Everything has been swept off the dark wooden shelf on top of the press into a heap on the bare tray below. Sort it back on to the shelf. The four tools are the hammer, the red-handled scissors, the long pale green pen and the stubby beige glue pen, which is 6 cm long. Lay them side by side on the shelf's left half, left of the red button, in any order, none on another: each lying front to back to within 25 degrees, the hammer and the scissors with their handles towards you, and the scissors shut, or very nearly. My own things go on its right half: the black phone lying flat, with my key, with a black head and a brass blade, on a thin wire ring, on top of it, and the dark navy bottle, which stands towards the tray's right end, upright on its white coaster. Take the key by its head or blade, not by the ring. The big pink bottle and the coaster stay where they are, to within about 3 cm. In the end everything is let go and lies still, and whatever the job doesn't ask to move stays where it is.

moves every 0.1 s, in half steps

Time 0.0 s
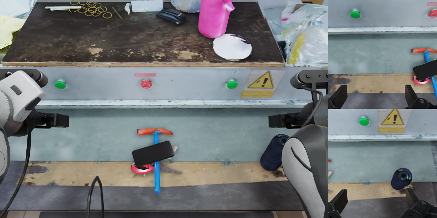C553 R578638342501587549600498501088e560594191 L424639341502588548600498499088e441593190

R508516500500502500500
R516534501500504500500
R530558504500510500500
R544576504502516500500
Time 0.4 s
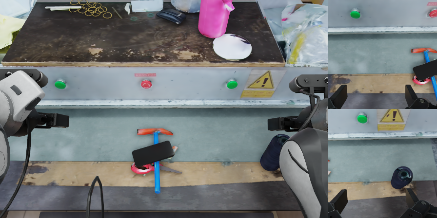C553 R580643342501587549600499499088e560594191 L424639341502588548600498499088e441593190

R540562504502514500500
R544566504502516498500
R546570506502518498500
R548576509502520498500
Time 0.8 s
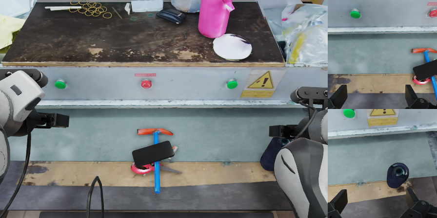C553 R585653342505587549600499492088e557591194 L424639341502588548600498499088e441593190

R549586511502522500500
R549588513502522500500
R549590515502522500500
R547592519502522498500
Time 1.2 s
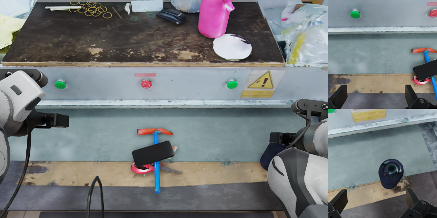C553 R591666344509587549598500482088e556586200 L424639341502588548600498499088e441593190

R547592521500522498500
R541588524502520500500
R521562521504514504500e591458561
R507556524504510506500
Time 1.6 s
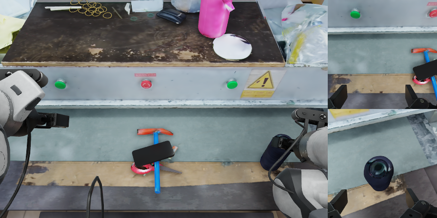C553 R597677345515586548596497474088e564579209 L424639341502588548600498499088e441593190

R505546526504510504500
R509540527502510502500
R513538525502510500500
R517530521500508500500
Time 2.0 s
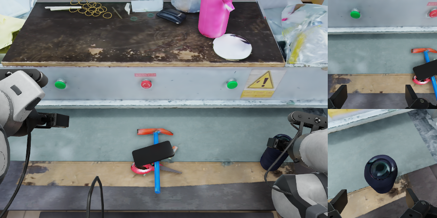C553 R597684348515586549595501470088e567573219 L424639341502588548600498499088e441593190

R517522519500506498500
R517516519
R515512521500504496500
R513512521502504498500
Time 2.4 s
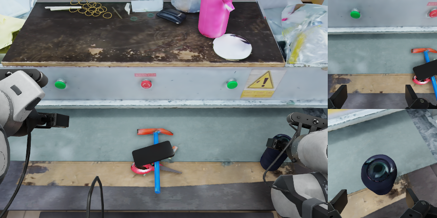C553 R598687349515586548595501468088e566570227 L424639341502588548600498499088e441593190

R513514521502504498500
R513512519
R511506515
R509502513
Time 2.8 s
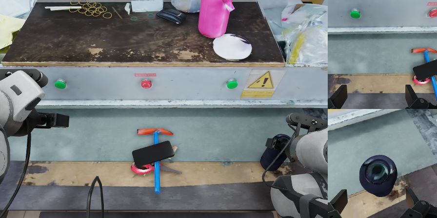C553 R598690350516586548594501467088e566568232 L424639341502588548600498499088e441593190

R507496510
R507494510
R508492508
R506494508
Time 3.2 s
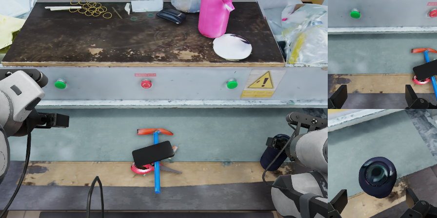C553 R599689351516586549594501467088e566568233 L424639341502588548600498499088e441593190

R504498504
hold
hold
hold
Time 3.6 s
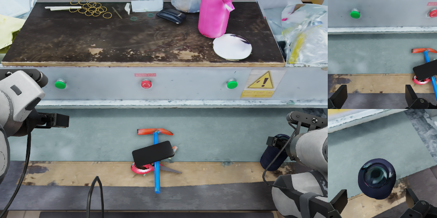C553 R599689352517586549594500467088e566568234 L424639341502588548600498499088e441593190

hold
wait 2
R502508508
R503518518
R507534526
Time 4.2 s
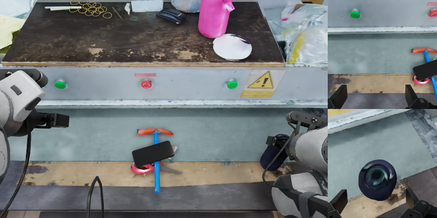C553 R599690353517585550594501467088e565567237 L424639341502588548600498499088e441593190

R510548533
R512556535
R512558535
R510546529
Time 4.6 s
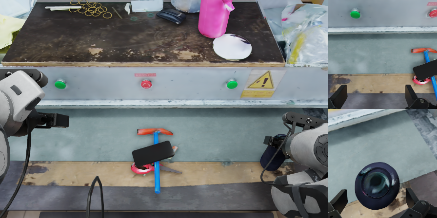C553 R600696357517585549594500467088e564566253 L424639341502588548600498499088e441593190

R509538525
R511530523
R511524519
R511516513
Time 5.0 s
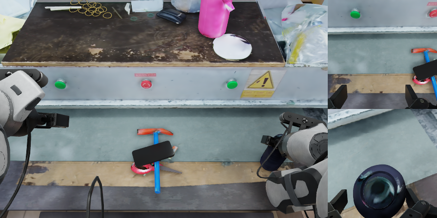C553 R600701360516586549594502466088e565566263 L424639341502588548600498499088e441593190

R514512509
R516512507
R518514507
R514512505
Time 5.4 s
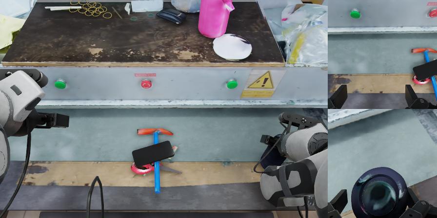C553 R601703361516586549594502466088e566567266 L424639341502588548600498499088e441593190

R514512503
R514512501
R514508499
R512506497
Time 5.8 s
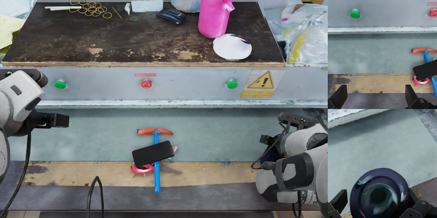C553 R601705362516586549594502466088e567567268 L424639341502588548600498499088e441593190

R512502497
R514500495
R514500495
R514500495
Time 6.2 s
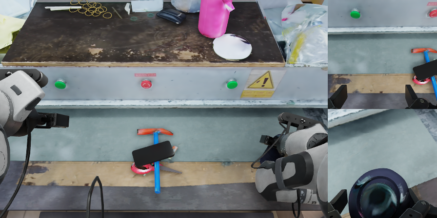C553 R601705362516586549594502466088e568567269 L424639341502588548600498499088e441593190

R510500495
R506500496
R502500496
hold
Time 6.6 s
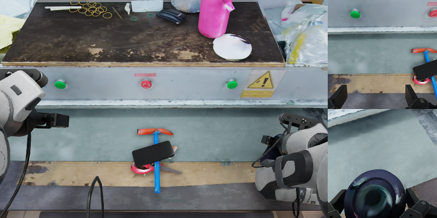C553 R602705362517586549594501467088e568567269 L424639341502588548600498499088e441593190

hold
hold
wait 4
R500500498498500500460
R500500498500500500460
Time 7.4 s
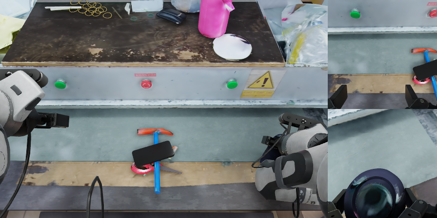C553 R602705362517586549594501467080e568567269 L424639341502588548600498499088e441593190

R500500498500500500460
R500500498500500500460
R500500498500500500460
R500500498500500500460
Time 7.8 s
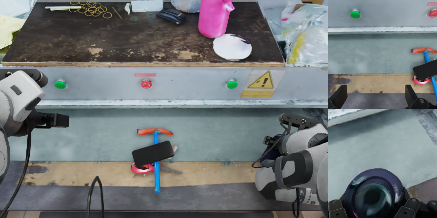C553 R602705362517586549594501467073e568567269 L424639341502588548600498499088e441593190

R500500498500500500460
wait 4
R500488498
R500474498
R500450500
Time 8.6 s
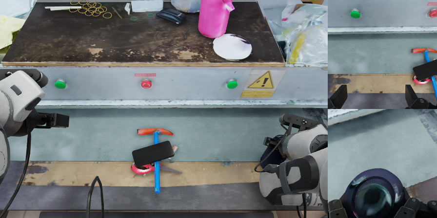C553 R602705360515586549595502468072e568567267 L424639341502588548600498499088e441593190

R500426508
R499390524502506496490e502492362
R496358540504506494490e507498332
R483324555506502496490e516506309
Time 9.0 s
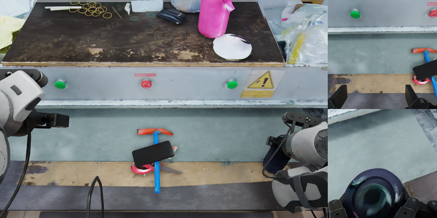C553 R603699359517587546595499467072e568566257 L424639341502588548600498499088e441593190

R477344551508500498490e519510335
R465332552508496502490e527518339
R459332550506492502490
R461328552504490502490
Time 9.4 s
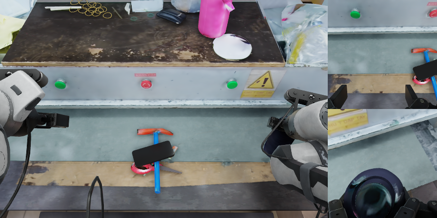C553 R598679365516587547595499468072e571567238 L424639341502588548600498499088e441593190

R474366545504492500490
R473366549504490500490
R473364555502488500490
R464348564502488500490
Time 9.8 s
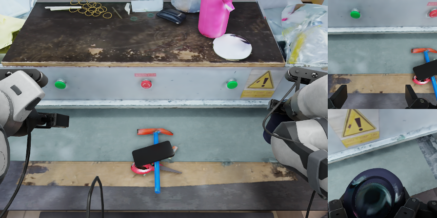C553 R594663370514587548596500472072e574570229 L424639341502588548600498499088e441593190

R473372557504490500490
R469366560504490500490
R463362562502488500490
R454346570500486500490
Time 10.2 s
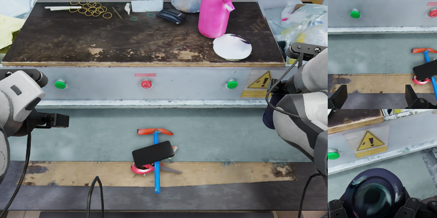C553 R590648376512586549597501476072e576570228 L424639341502588548600498499088e441593190

R461372560502488498490
R456366566502488498490
R454364570500488498490
R447354583500486500490
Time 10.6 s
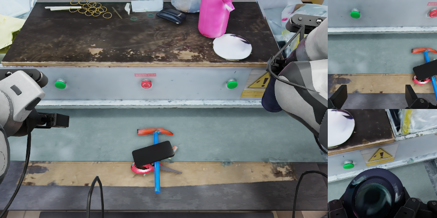C553 R585632382509586550598501480072e577570231 L424639341502588548600498499088e441593190

R456380574500490498490
R451378581500488498490
R447380593500488498490
R438370609500486500490
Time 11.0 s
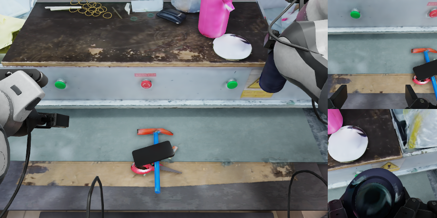C553 R580618390507586550599501484072e576568238 L424639341502588548600498499088e441593190

R449394593500488498490
R444400607500488498490
R441406621500486498490
R439416629500486500490
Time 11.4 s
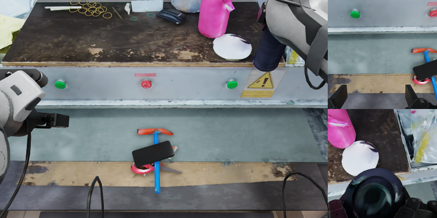C553 R574607402505586551599501489072e573566249 L424639341502588548600498499088e441593190

R441426635500486498490
R445440633500488498490
R456454604500490498490
R456464602502490498490
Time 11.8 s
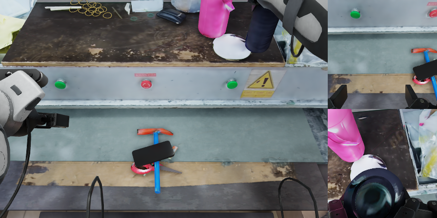C553 R570603416504586550600500492072e567566264 L424639341502588548600498499088e441593190

R454472604502488498490
R450476611502488500490
R455476592502490500490
R457496592502490500490
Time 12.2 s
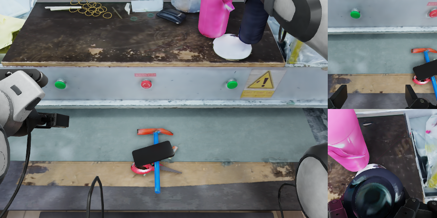C553 R566604427502586550600500495072e563569275 L424639341502588548600498499088e441593190

R457512590502488500490
R459518584502488500490
R466534572504490500490
R473538561506490500490
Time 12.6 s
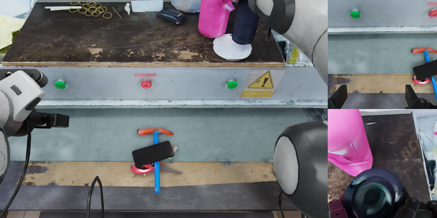C553 R563611434501587548600500498072e560571283 L424639341502588548600498499088e441593190

R475530549508492500490
R478526537508492500490
R478520529508494502490
R479512523508494502490
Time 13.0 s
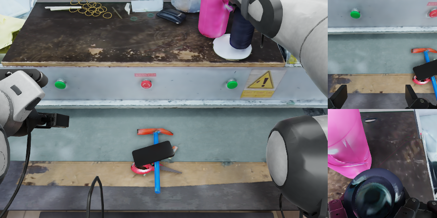C553 R563619437502588548600498498072e559573286 L424639341502588548600498499088e441593190

R477506521508494504490
R475502519508494504490
R475500519508494504490
R475498519508492504490
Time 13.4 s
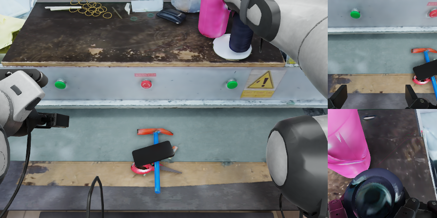C553 R564622437502588548600498498072e559573286 L424639341502588548600498499088e441593190

R473494519508492504490
R473492519508494504490
R473490519508494504490
R473488519508494504490
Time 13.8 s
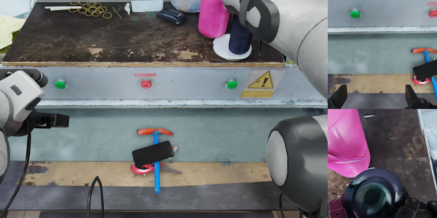C553 R564624438502588548600498498072e559573286 L424639341502588548600498499088e441593190

R473488519508494504490
R473486519508494504490
R473488519508494504490
R473488517508494504490
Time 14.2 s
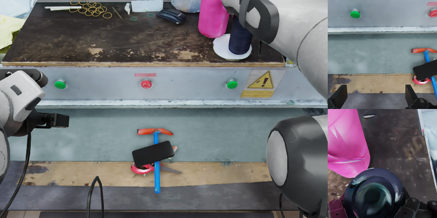C553 R564625438502587549600498498072e559573286 L424639341502588548600498499088e441593190

R473490517508494504490
R473490517506494504490
R473490515506494504490
R471490514506494504490
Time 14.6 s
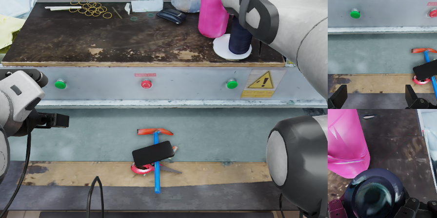C553 R564625438502587549600499498072e559573286 L424639341502588548600498499088e441593190

R471490514506494504490
R475492513506494502490
R483492511
R496492508
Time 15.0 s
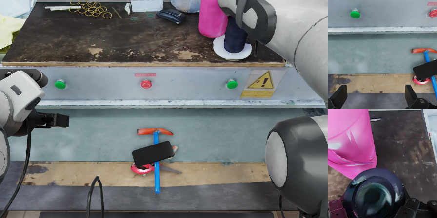C553 R560624439499586551600500501072e558573286 L424639341502588548600498499088e441593190

R504494506
R506496504
R504496502
hold
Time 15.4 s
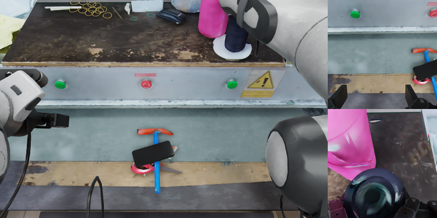C553 R561624440500586552600500501072e559573286 L424639341502588548600498499088e441593190

R498498502
R498498502
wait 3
R500502502
R500506502
R500510502 L512514505498502502500
R500512502 L523528511498506502500
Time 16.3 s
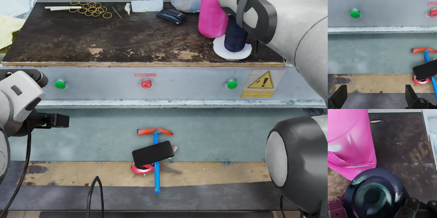C553 R560624440499586552600500501072e559573286 L424639341502588547600498499088e441593191

R500510500498500500517 L541548518492516506500
R500508500498500500517 L557564527490526507500
R500506500500500500517 L551552527490524507500
R500508498498500500509 L552556531490528507500
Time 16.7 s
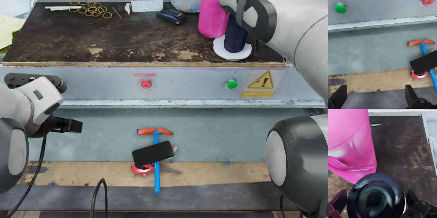C553 R560622441500585553600500501089e558573286 L430647343504590542599501490088e438589194

R500520492 L554560531487530509500
R503524490 L552556531489530509500
R501514484 L556564531487534509500
R501500478 L558566533487536509500
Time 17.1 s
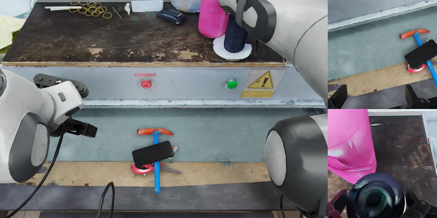C553 R560622441500585553600500501088e558573286 L437654345505593537597503477088e434584201

R501492476 L554560531488534507500
R500472462496500502500 L556562533488534507500
R501458448494500504500 L558564535486536507500
R501454442494500504500 L554556535488534505500
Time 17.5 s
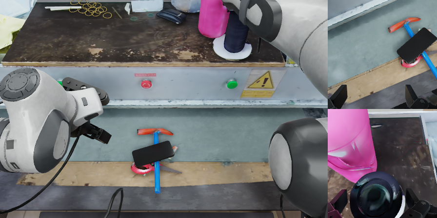C553 R560618439498584554600501501088e559572284 L446666348507596528591505459088e431576213

R500456424494496504500 L556558537488534503500
R501464408492492504500 L558560539488536503500
R501476400492490504500 L556556537488534501500
R502502390490482503500 L556558537488534499500
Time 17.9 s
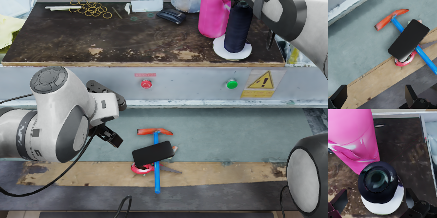C553 R561610430494585553600504505088e562569276 L454675351509597521583505444088e430570226

R502524382490476503500 L554558537488532497500
R501542376490470503500 L554560537488534497500
R497540400490476503500 L540544530490524497500
R497550402492474506500 L540546530492526498500
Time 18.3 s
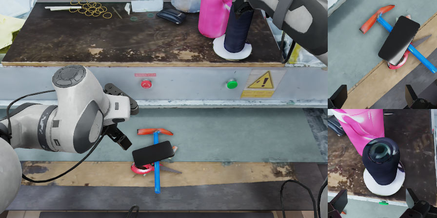C553 R562612418488586550599504517088e567567266 L460683354511598514574501433088e432567239

R497558404492472506500 L542548530492528498500
R500570398492468506500 L546554531490530497500
R501560416494476504500 L539544526492524498500
R499562416496476504500 L539550528492524498500
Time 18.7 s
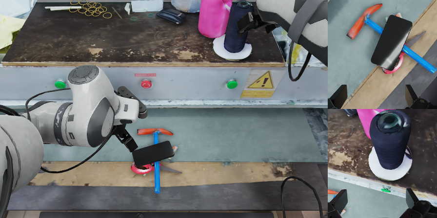C553 R562619409481587545596506528088e570566259 L465689356513599508566498425088e434566249

R497566416496472504500 L541554528492528496500
R497574412498470502500 L545560528492530496500
R496560428500476504500 L535548526494524496500
R494562428500476502500 L535554524494524496500
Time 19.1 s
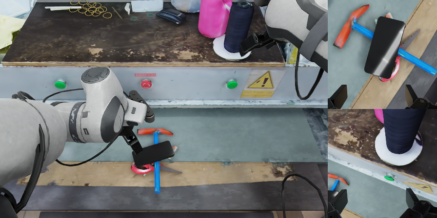C553 R563627399476588541591506540088e573566252 L471697358515599502556494417088e438566260

R492564425502474500500 L535558522492528494500
R492574419502470500500 L537564522492530494500
R492560433502476500500 L531552522494524496500
R492562429502476500500 L527552519494522496500
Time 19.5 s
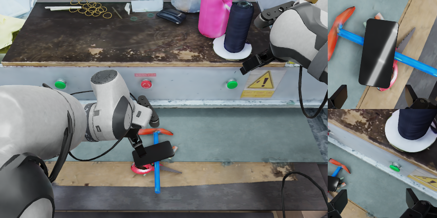C553 R564637390472589537585505552088e576567246 L476706359517598495544488411088e443568271

R492564427502474498500 L525552517496522496500
R492572421502472496500 L525556513496524494500
R494560434502478498500 L519544511496520494500
R496562432502476496500 L518540509498514496500
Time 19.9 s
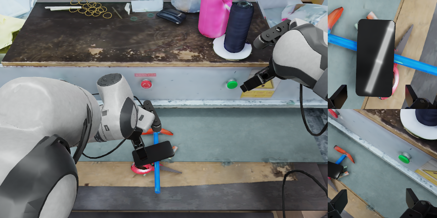C553 R564645381469589534578504562088e579568240 L478714359518598491534485407088e447570278

R498566428502474496500 L518534509500510496500
R498572422502472494500 L518532507500508496500
R497558436502478496500 L516524507502506496500
R495552440504478498500 L512514507
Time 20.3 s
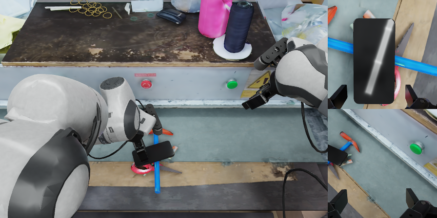C553 R564653373467590530571502571088e581569236 L479718359518598489531484406088e449572282

R493546446504480498500 L510506509
R495544450504482498500 L510500509
R495540454504484500500 L510498509
R492534462502486500500 L510500507
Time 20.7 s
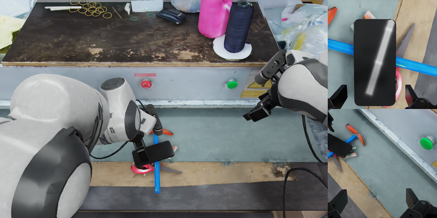C553 R565658368465589529565501576088e583571232 L479719360519598490531484406088e449572282

R492530468502490500500e517512477 L508500504
R492526471502492500500 L504502502
R493526474502494498500
R497524474
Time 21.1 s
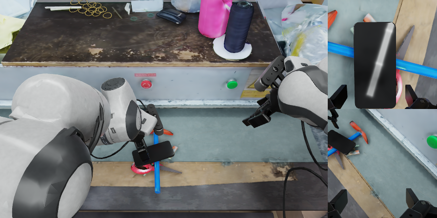C553 R564661365464589528563501578088e584571231 L480719360519598490530485406088e450572282

R500524472502496500500
R502524472
R501520476
R501516480
